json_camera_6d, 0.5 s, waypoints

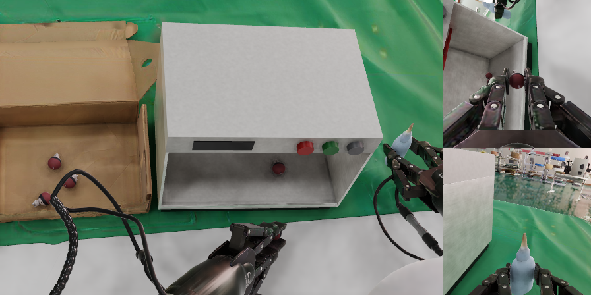R 293 2 1023, -33 -49 80, 93 -30 20, 37. L 72 122 859, 52 -29 80, -1 94 34, 19. Camera 886, 14 -54 -83
{"right": {"position": [0.293, 0.002, 1.023], "rotation": [-0.138, -0.818, -0.558, 0.933, -0.296, 0.204], "gripper": 0.037}, "left": {"position": [0.072, 0.122, 0.859], "rotation": [0.854, 0.184, -0.487, -0.006, 0.939, 0.344], "gripper": 0.019}}

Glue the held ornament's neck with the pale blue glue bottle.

{"right": {"position": [0.292, 0.006, 1.045], "rotation": [-0.009, -0.849, -0.528, 0.955, -0.165, 0.248], "gripper": 0.008}, "left": {"position": [0.072, 0.115, 0.862], "rotation": [0.855, 0.170, -0.491, 0.007, 0.941, 0.338], "gripper": 0.006}}
